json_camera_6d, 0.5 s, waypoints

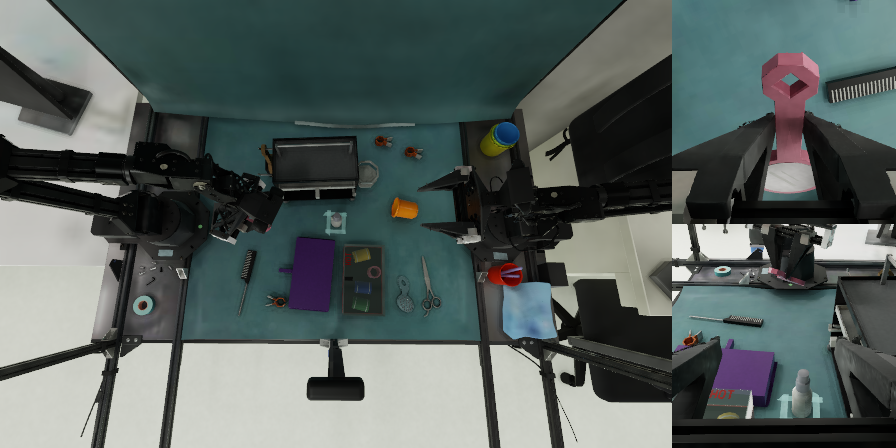R 181 -34 533, -100 4 9, -2 -98 19, 67. L -199 -6 635, 13 38 92, -36 88 -32, 15. Camera 783, 1 -21 -98
{"right": {"position": [0.181, -0.034, 0.533], "rotation": [-0.094, -0.191, -0.977, -0.022, -0.981, 0.194], "gripper": 0.067}, "left": {"position": [-0.199, -0.006, 0.635], "rotation": [0.925, 0.288, -0.247, -0.358, 0.878, -0.318], "gripper": 0.015}}

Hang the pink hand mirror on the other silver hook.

{"right": {"position": [0.181, -0.034, 0.533], "rotation": [-0.094, -0.191, -0.977, -0.022, -0.981, 0.193], "gripper": 0.067}, "left": {"position": [-0.217, -0.043, 0.619], "rotation": [0.821, 0.073, -0.566, -0.289, 0.909, -0.301], "gripper": 0.000}}
